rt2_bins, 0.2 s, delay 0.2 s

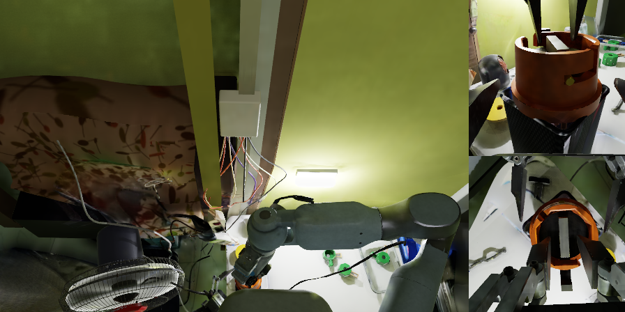R 266 11 157, -14 10 -99, 60 80 0, 27. L 258 18 112, 67 -74 -9, -74 -67 0, 101. Camera 15 54 1300, 49 1 -87, 2 -100 0

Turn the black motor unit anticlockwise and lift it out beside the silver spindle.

0 127 129 125 128 128 128 189 130 125 128 128 128 128 1
